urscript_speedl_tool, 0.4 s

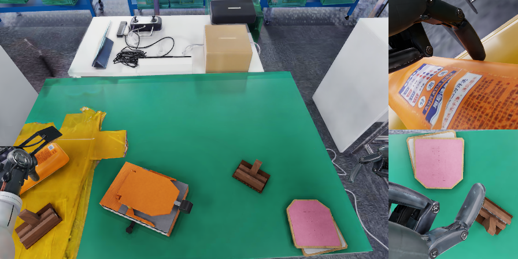R 317 380 145, -52 70 -48, -33 35 88, 63, tips 91 120 71, 58 149 148, 33 95 74, 11 104 76, -11 113 68. L -531 667 330, -4 100 -6, 75 -1 -67, 80, tips 60 -110 111, -1 -166 154, -10 -96 73, -31 -98 75, -50 -97 68. Camera 734, 1 81 59, 100 -1 0

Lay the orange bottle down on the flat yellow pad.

speedl(in_tool([0.000, 0.000, 0.000, 0.00, 0.00, 0.00]), a=5) # right
rq_move(105) # right
set_thumb([0.000, 0.000, 0.000]) # right
set_index([0.000, 0.000, 0.000]) # right
set_middle([0.000, 0.000, 0.000]) # right
set_ring([0.000, 0.000, 0.000]) # right
set_little([0.000, 0.000, 0.000]) # right
speedl(in_tool([-0.003, 0.003, 0.006, 0.00, -0.01, 0.00]), a=5) # left
rq_move(124) # left
set_thumb([0.000, 0.000, 0.000]) # left
set_index([0.000, 0.000, 0.000]) # left
set_middle([0.000, 0.000, 0.000]) # left
set_ring([0.000, 0.000, 0.000]) # left
set_little([0.000, 0.000, 0.000]) # left
